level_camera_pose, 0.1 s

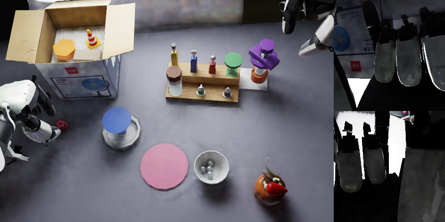R 193 506 408, -72 63 -29, 37 0 -93, 37, tips 40 102 69, 43 41 74, 22 73 5, 37 71 -9, 48 71 -25. L -301 671 343, 75 61 25, -31 -1 95, 32, tips 44 -100 70, 44 -42 73, 22 -72 11, 34 -72 -3, 47 -70 -18. Camera 712, -7 88 47, 100 8 0
R548627352428563471537500407037t500500500i500500500m500500500r500500500l500500500 L425668336575561525469499595032t500500500i500500500m500500500r500500500l500500500

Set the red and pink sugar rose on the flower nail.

R548627352428563471537500407044 L424668336575561525468500595038
